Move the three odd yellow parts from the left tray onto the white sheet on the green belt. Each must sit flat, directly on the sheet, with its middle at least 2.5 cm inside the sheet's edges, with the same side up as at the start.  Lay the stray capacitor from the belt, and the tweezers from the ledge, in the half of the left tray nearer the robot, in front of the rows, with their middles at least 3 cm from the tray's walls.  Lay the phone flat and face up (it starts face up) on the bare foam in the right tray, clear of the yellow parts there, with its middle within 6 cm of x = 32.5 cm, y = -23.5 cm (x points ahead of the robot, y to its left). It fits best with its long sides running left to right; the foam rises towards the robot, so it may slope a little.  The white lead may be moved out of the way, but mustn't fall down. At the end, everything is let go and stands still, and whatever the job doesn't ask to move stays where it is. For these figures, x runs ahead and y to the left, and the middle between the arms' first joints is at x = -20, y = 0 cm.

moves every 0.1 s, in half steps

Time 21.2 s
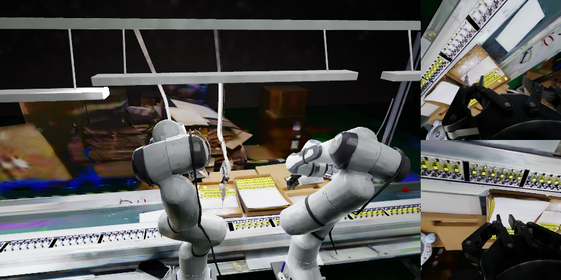C524 R617701530489595529403495478025e618587407 L466684533509596525422491562088e471584404

R685476512494516491500 L516600641478576518500
R683480512492514488500 L516602641480576519500
R685484514490514488500 L514602641478576518500
R666490515490514486500 L519604636478576520500
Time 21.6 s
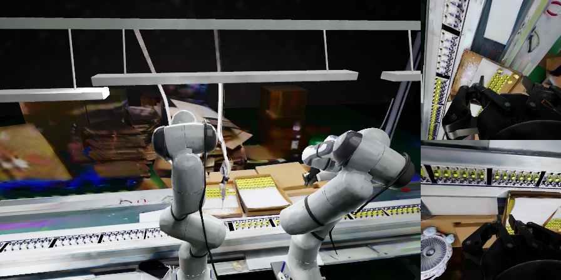C524 R641696531490595529401495484025e620588407 L469699551507599512454492588088e479584435

R647494518488514486500 L525604629476576520500
R610500519490510488500 L538608621479562514500
R584504520490508488500 L552614614484548509500
R557508519492506488500 L553606596489530504500
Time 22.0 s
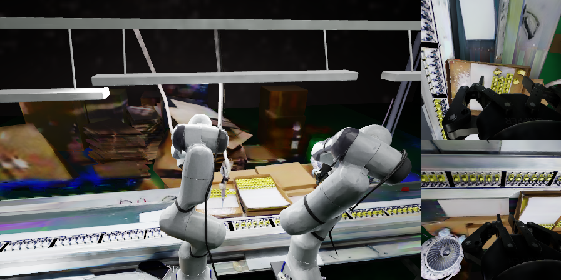C524 R655694531492596528401496488025e620587411 L475716567500600502483498599088e490595460

R540510516492504488500 L550598579492516500500
R530510512494504491500 L538570556494506497500
R526508511494502491500 L529544542
R527506509496502491500 L515518527
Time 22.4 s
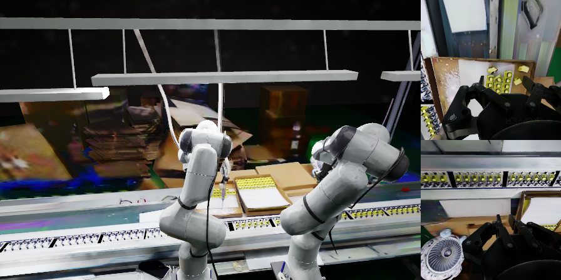C524 R656695532493596527401496489025e620586413 L481728575499600499488501599088e494604471

R527506509496504491500 L509502518
R525508509496504491500 L504494511
R519508508495502493500 L505494507
R511508506497502495500 L505496505
